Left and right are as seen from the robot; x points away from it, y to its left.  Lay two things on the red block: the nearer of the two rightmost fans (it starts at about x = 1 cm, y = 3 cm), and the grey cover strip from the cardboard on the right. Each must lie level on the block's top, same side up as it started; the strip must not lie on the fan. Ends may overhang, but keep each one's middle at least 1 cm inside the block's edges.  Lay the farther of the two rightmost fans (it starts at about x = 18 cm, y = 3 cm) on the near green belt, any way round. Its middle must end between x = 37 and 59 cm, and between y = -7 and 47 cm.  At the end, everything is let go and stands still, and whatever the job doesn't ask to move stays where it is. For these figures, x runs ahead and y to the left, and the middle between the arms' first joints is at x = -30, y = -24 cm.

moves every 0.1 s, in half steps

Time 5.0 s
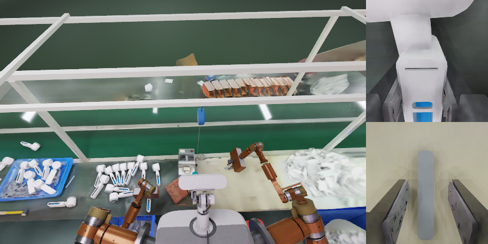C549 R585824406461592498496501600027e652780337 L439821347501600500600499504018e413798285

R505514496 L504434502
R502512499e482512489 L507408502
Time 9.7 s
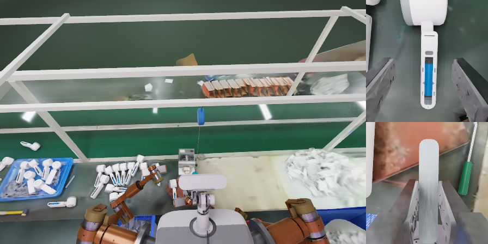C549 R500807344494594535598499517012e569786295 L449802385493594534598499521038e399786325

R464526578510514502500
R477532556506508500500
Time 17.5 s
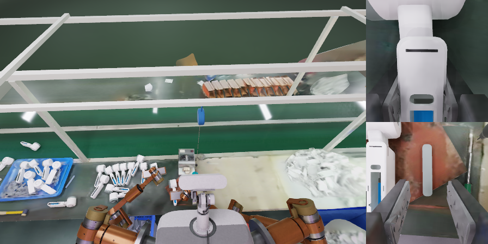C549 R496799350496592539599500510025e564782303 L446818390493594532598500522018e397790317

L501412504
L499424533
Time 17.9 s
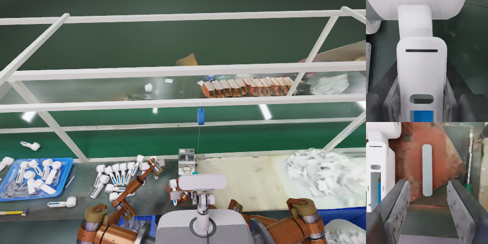C549 R496799350496592539599500510025e564782303 L445804399493594532598500521018e401785329

L487490617
L485498624
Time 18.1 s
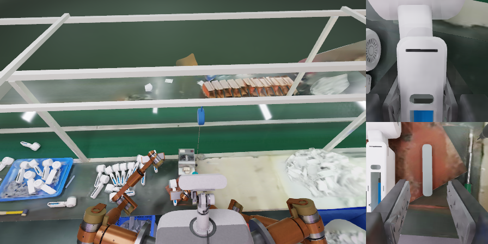C549 R496799350496592539599500510025e564782303 L444804412493594532598500521018e401780336

L487496625e517458562
L487496625e521454561
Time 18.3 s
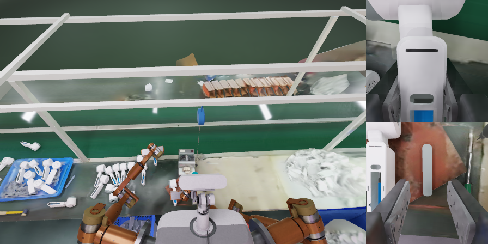C549 R496799350496592539599500510025e564782303 L441804425493594532598500522018e403775343

L485496624
L487494625
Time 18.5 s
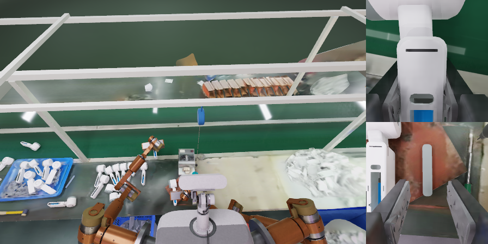C549 R496799350496592539599500510025e564782303 L440804439493594532598500521018e405769350

L488494624
L488512600
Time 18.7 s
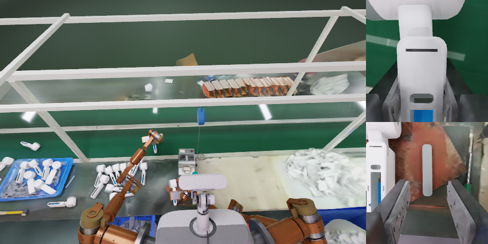C549 R496799350496592539599500510025e564782303 L438804452493594533598500522018e407763357

L493528580
L497556542
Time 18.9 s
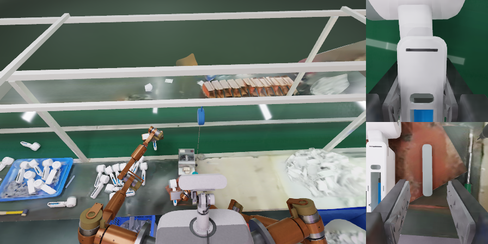C549 R496799350496592539599500510025e564782303 L437809459493594533598500522018e410760360

L499578511
L503562503
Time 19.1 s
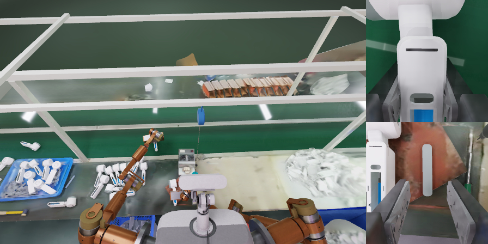C549 R496799350496592539599500510025e564782303 L437817459493594532597499522018e411760359

L500542497
L501522502
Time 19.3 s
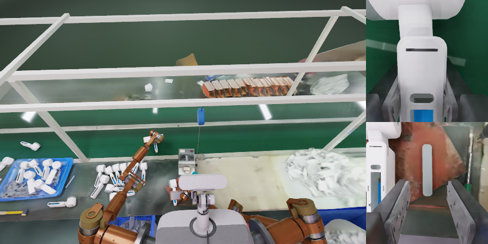C549 R496799350496592539599500510025e564782303 L438820460493594532598499522018e411761358

L500516500
L500508500
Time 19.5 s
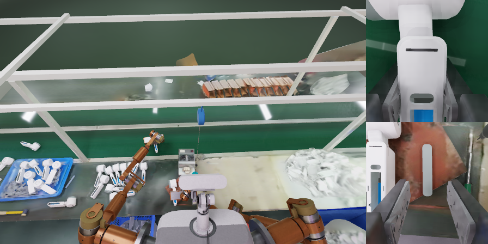C549 R496799350496592539599500510025e564782303 L437822460493594532597499522018e412761358

hold
hold
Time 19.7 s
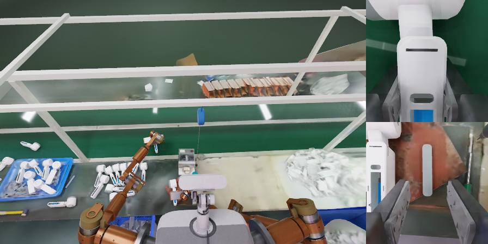C549 R496799350496592539599500510025e564782303 L437822459493594532597499522018e412761358

hold
hold
L500500500500500500520
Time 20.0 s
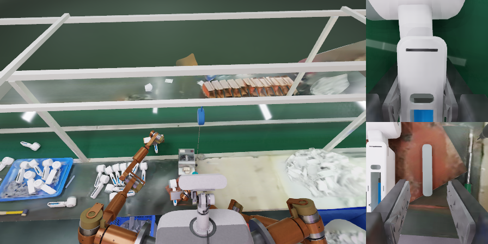C549 R496799350496592539599500510025e564782303 L437822459493594532598499522024e412761358

L500500500500500500520
L500500500500500500507
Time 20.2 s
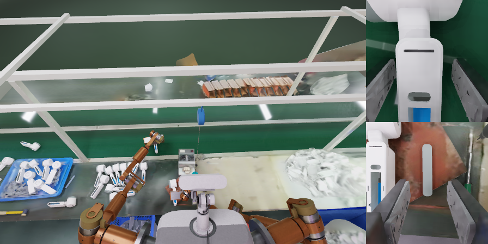C549 R496799350496592539599500510025e564782303 L437822459493594532598499522038e412761358

hold
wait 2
L500484497
